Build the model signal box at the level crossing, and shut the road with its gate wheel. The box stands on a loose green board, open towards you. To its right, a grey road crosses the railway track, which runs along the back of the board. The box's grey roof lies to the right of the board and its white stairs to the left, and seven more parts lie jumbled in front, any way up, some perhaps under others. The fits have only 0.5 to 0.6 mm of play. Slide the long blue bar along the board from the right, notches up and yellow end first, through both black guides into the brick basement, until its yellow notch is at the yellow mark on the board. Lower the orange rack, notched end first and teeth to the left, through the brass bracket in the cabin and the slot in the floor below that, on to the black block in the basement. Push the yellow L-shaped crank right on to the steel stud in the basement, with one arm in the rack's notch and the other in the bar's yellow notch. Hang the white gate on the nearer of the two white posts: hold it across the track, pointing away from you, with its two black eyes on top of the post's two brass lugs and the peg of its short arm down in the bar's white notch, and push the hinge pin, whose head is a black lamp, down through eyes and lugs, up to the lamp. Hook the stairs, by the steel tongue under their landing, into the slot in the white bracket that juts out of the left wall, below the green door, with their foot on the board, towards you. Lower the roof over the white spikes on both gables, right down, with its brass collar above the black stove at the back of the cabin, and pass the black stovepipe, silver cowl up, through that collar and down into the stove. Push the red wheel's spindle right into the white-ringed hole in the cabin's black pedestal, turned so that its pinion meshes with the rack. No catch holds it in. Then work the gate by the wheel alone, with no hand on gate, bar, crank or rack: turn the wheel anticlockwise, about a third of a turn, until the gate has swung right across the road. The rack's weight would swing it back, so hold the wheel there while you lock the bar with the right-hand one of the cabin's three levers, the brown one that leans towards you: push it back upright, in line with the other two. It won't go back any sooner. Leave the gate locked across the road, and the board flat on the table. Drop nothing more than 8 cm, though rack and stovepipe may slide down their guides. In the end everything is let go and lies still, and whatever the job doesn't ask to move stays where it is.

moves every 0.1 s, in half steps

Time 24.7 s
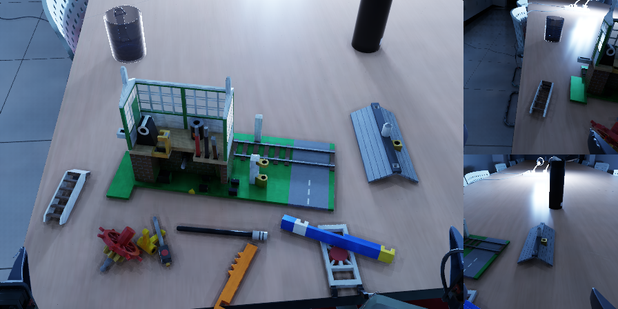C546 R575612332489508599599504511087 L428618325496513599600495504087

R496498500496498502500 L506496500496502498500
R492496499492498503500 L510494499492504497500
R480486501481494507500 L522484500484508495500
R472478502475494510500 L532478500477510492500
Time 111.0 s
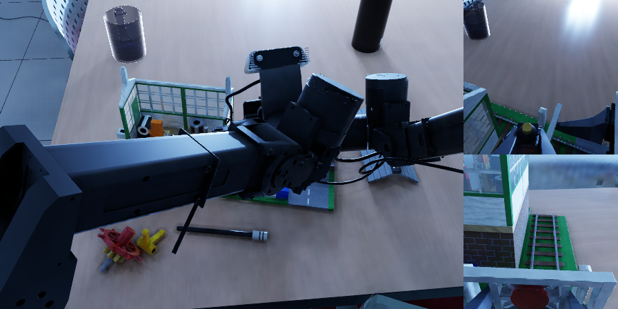C546 R515634393403519514514500599049 L511609384481534592598500520014

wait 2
R500502500
R498504498498502500490
R498506498
R498506500
R500508502
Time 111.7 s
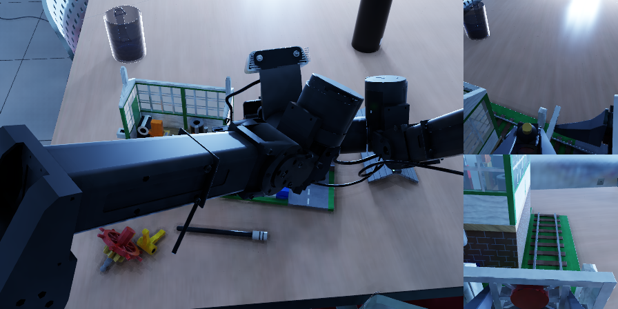C546 R514635392403519513514500599049 L511609384481534592598500520014

R502512504
R500516504
R500518504
R502520504
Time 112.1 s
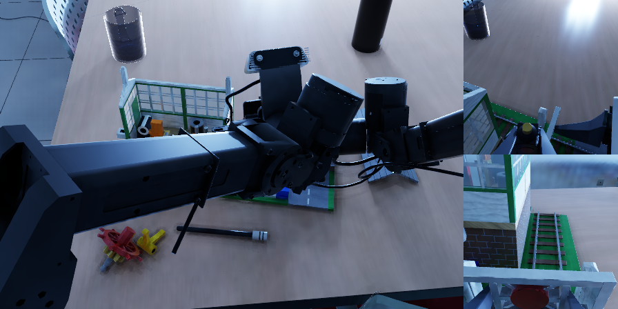C546 R514636392403519514514500599049 L511609384481534592598500520014

R500516502
R500514502
R502512504
R502512504
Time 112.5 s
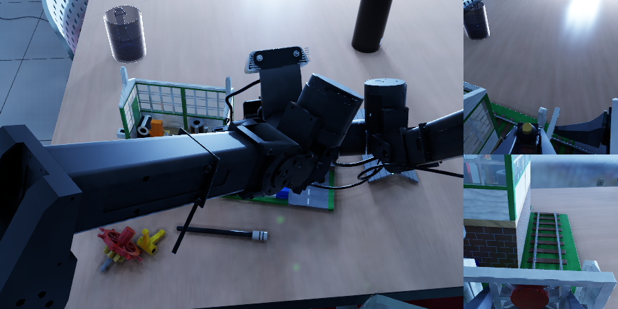C546 R514636392403519514514500599049 L511609384481534592598500520014

R502512502
R500512504
R500508504
R500504502
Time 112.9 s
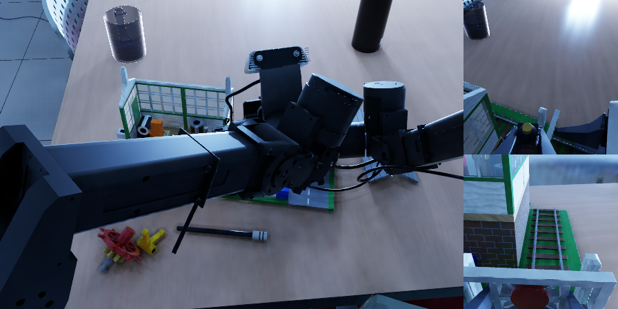C546 R514638393403519514514500599049 L511609384481534592598500520014

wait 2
L502504494
L503506490
L505510484
L505512480500498500490
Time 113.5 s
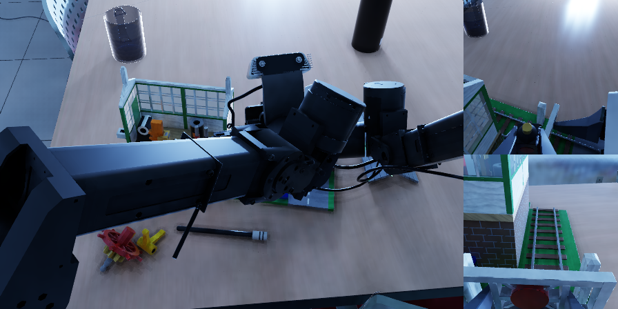C546 R514638393403520514515501599049 L512611382482534592598501519014

L503508482
L499504488
L497504490
L497506490
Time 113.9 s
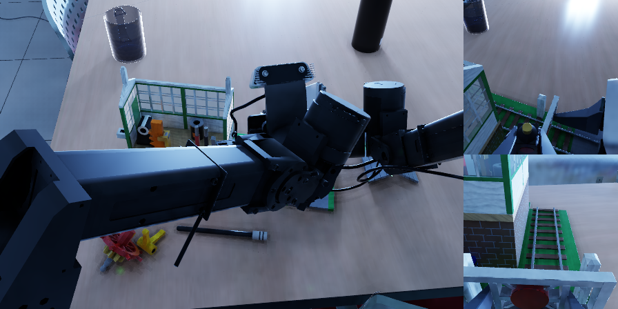C546 R514638393403520514515501599049 L512613380481534592598501519014

L499506488
L499502492
L498500496
L496498498
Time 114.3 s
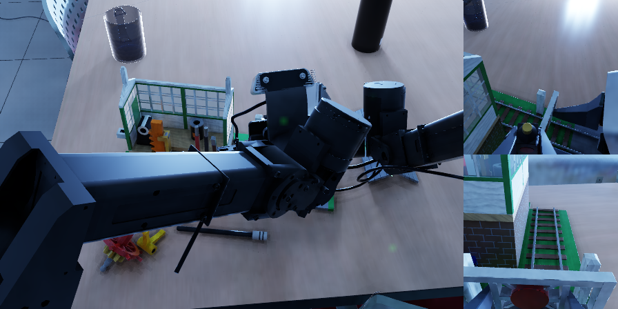C546 R514638393403519514515500599049 L513614379482534592598501519014

L496498496
L496498496
L496498496
L496496498
L498496498
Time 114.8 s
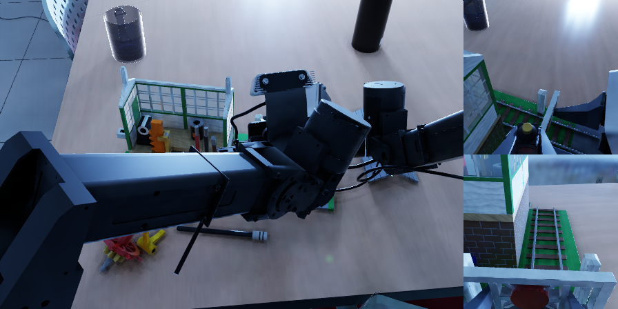C546 R514638393403519514515500599049 L512614379481534592598501520014

L498496498
L498496498
hold
hold
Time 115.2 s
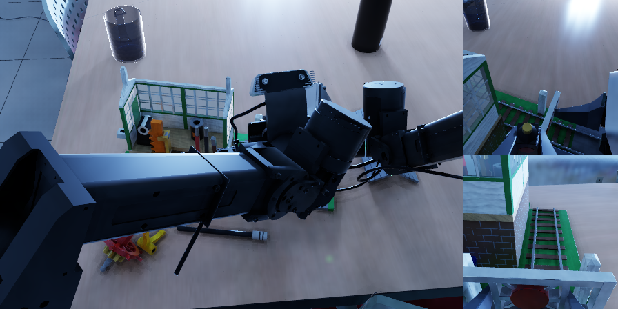C546 R514638393403519514515500599049 L512614379481534592598501520014

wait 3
L500502500
hold
hold
L500504500502498498490
L500506500
L500508502
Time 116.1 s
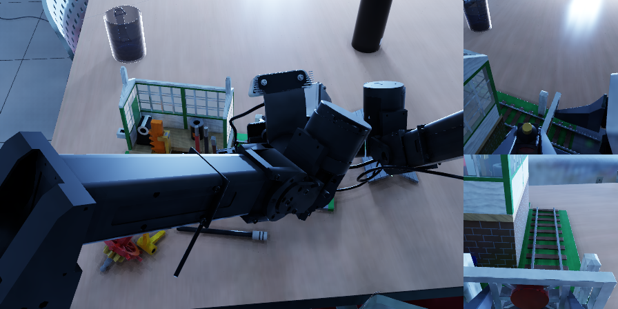C546 R514638393403519514515500599049 L512614379480533592598500521014

L500510502
L500514502
L500518502
L502518502
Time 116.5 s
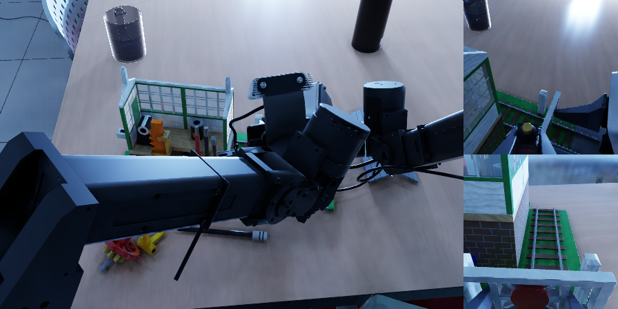C546 R514638393403519514515500599049 L512615379480533592598499521014

L502520502
L500518502
L500516500
L502516502
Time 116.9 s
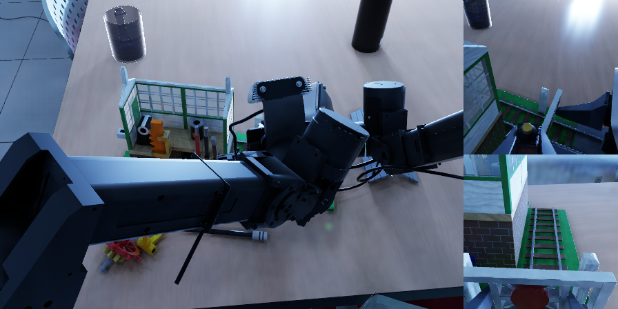C546 R514638393403520515515500599049 L512616379480532592598499521014

L502514502
L502510502
L502510502
L502510502
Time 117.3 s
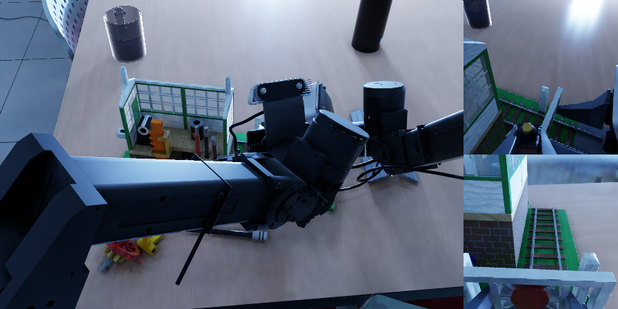C546 R514638393403520515515500599049 L512617379480533592598500521014

L502508502
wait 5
L502504500
L502508500
L502516500
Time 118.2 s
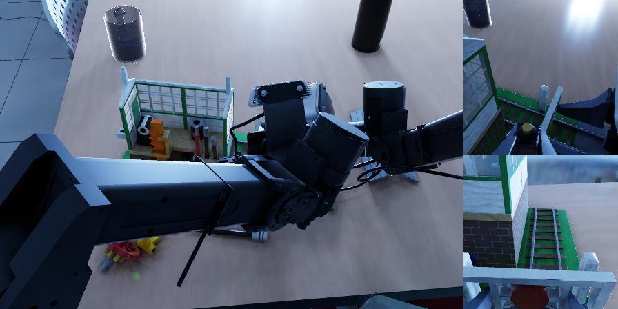C546 R514638393403520515515500599049 L512618379480532593598499522014

L500524500
L500532500
L502534498
L500520498
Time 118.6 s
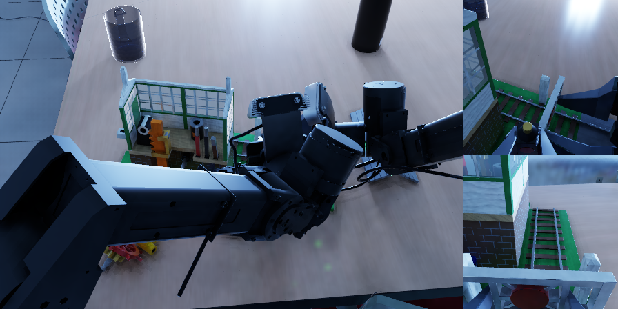C546 R514638393403519514515500599049 L512623379481533592598500521014

L500516498
L500514498
L500514498
L500516498
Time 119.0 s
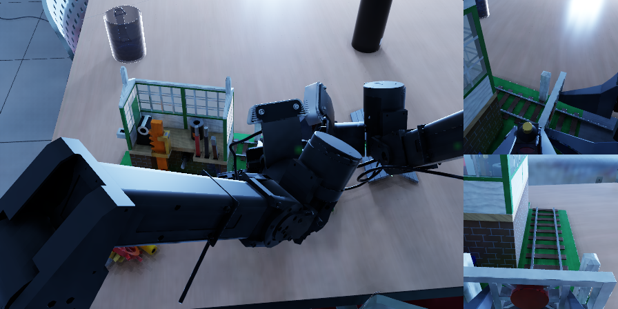C546 R514638393403520514515500599049 L512625379480532593598499522014

L500520498
L500518498
L502522498
L500522498
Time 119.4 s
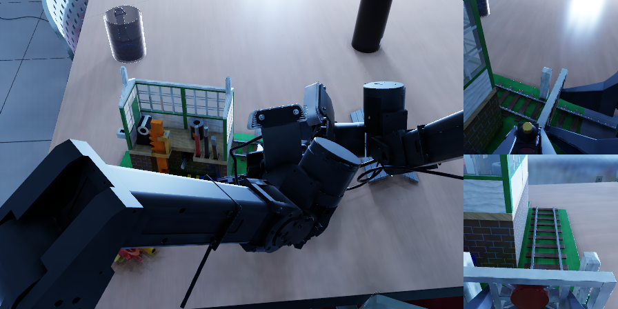C546 R514638393403520515515501599049 L512628379480532593598499522014

L500518498
L500516498
L500512498
L500510498
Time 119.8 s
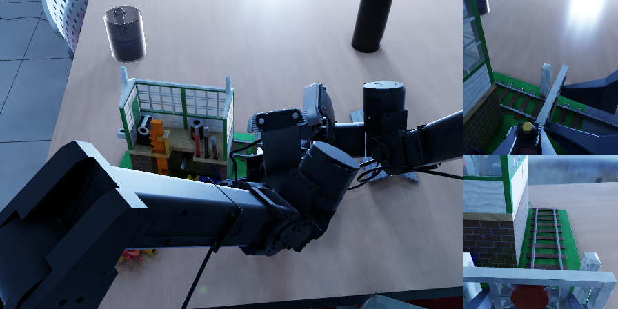C546 R514638393403520515515501599049 L512629379480532593598499522014

L500510498
L500508498
L500508498
L500506498
L500506498
L500506500
L500506500
L500504498
L500504498
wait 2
R500500500500500502514 L500502500500502502517
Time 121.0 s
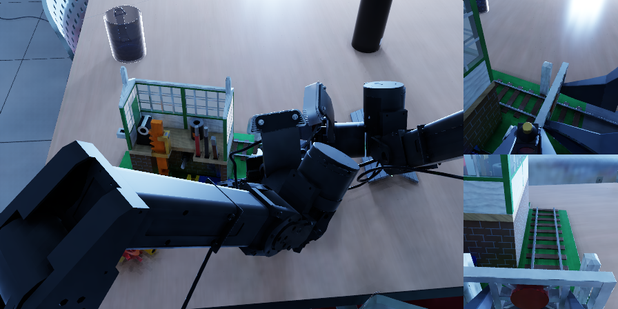C546 R514637393403519514515501599050 L512630379480532593598499521016

R500500500500500502510 L500502500500500502517
R502500502500502500507 L498500500500500502512
R504508506 L496484502
R504510506 L498482502506496498500
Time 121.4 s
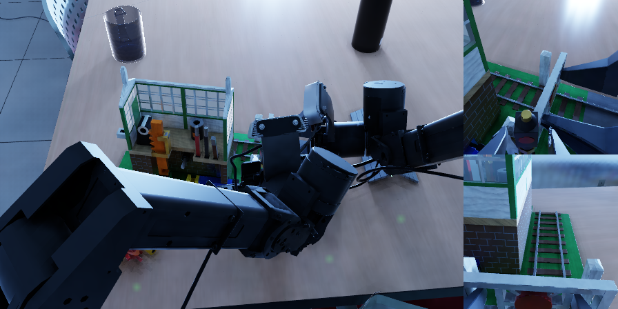C546 R514637392403518513514500599059 L512632379481535592598501520029

R504506504 L498482502506496498500
R504504504 L500484502
R502502502 L502486496
L505488490
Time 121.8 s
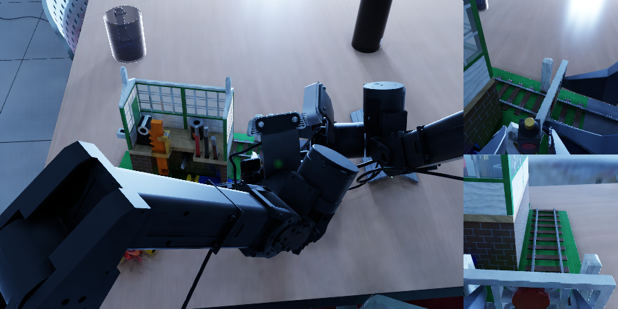C546 R514637393403519514515501599059 L512631379480533592598500521029

L506488472
L507488458
L499486456491504507500
L491488461485508511500
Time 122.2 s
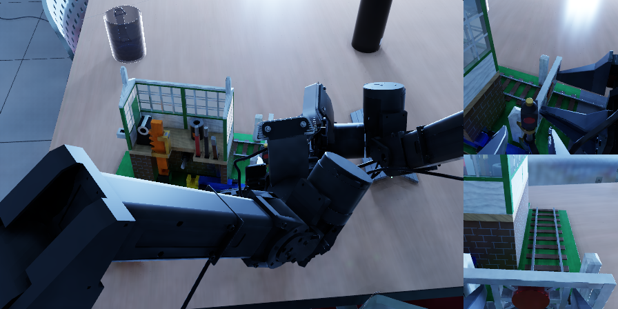C546 R514638393403519515515501599059 L513626372481534592598501519029

R506498500 L474494476477512518500
R510496499 L467502484470516522500
R527492494 L461506485466520526500
R541484489 L455508485464522525500
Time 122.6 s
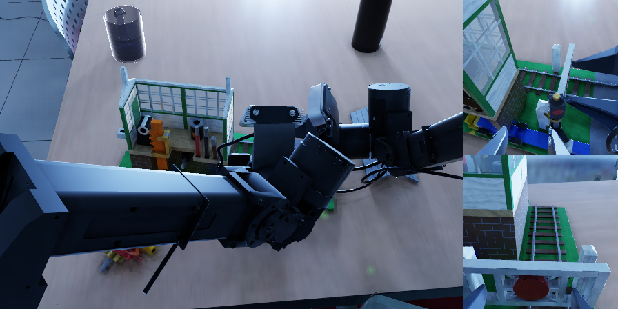C546 R517637392403520516516501599059 L507624369485547587599515509029

R546468475498502498500 L456510477462522523500
R543456461494506494500 L454510471462522523500
R524464470496504496500 L470512478473516516500
R515472463496508494500 L474512478477514514500
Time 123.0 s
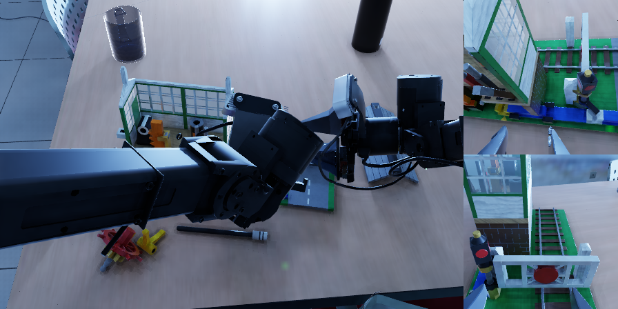C546 R525630386405523519520503598059 L499623365488560579597525495029

R512474449491512491500 L470514472475514514500
R512460445493514491500 L464508471473514514500
R510466441493514491500 L462514473471514512500
R513480435489516491500 L462522475469516512500
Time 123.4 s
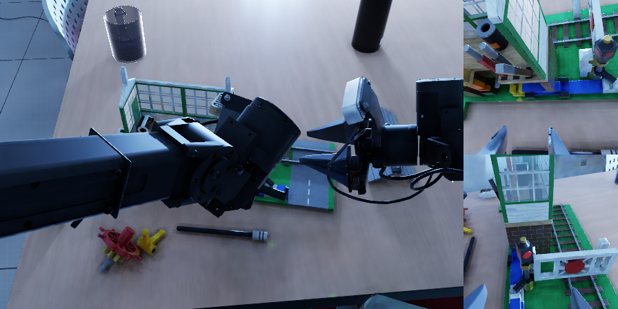C546 R527624375408530526529506595059 L493623361490571570594530483029

R513484435489516491500 L462524475471516510500
R499488436487518489500 L459532479467518510500
R487494433485520485500 L457538481465520507500
R486502449487516489500 L465534483471516506500
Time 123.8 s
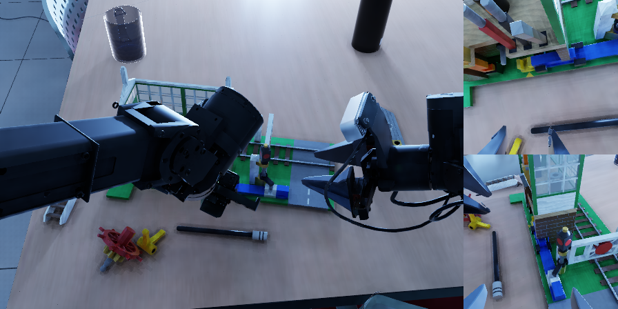C546 R527621362414539533540509591059 L485627359492582557590530469029

R477502458487522489500 L467532482472516504500
R463504457485528487500 L463534479466520502500
R464498465489522489500 L467530482472516502500
R472498466491526491500 L466528475470518500500
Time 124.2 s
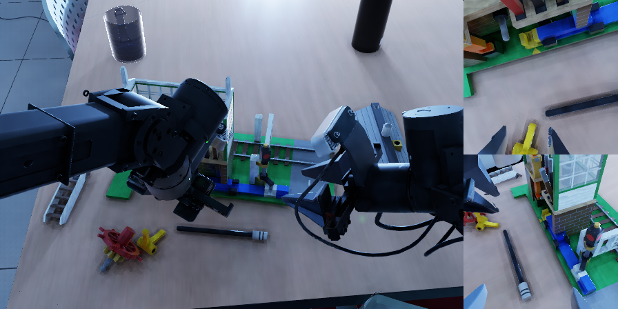C546 R520620353423548542552511584059 L479631357496590544587524457029

R469496456491534491500 L464530469464522495500
R474494466492526495500 L470524474472516496500
R486490467494530500500 L474520472474516494500
R489488453496538502500 L476520466471518488500
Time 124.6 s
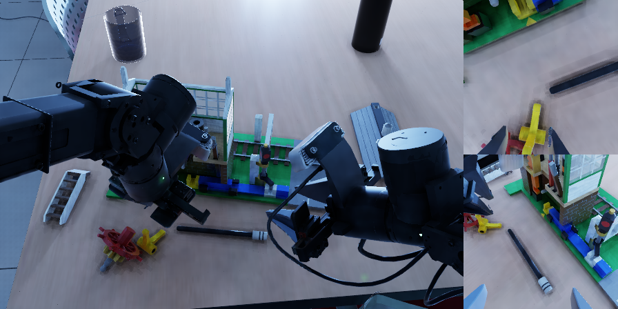C546 R515618344433552553567511574059 L473634354503596529583514446029

R492476439500542506500 L474518470475514490500
R506474444501544510500 L484514473480512493500
R518474449501544516500 L499508480486508495500
R524472450503544520500 L501506486490504495500
